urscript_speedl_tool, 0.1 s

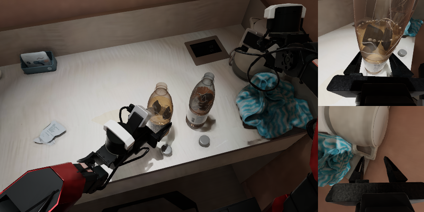R 344 448 461, 50 54 68, 28 -84 46, 51. L 3 578 313, 64 24 73, 75 0 -66, 66. Camera 654, 0 85 52, 100 0 0

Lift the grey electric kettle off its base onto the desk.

speedl(in_tool([-0.009, 0.007, 0.021, -0.03, -0.03, 0.10]), a=5) # right
rq_move(123) # right
speedl(in_tool([0.012, 0.000, -0.005, -0.01, 0.05, 0.02]), a=5) # left
rq_move(1) # left
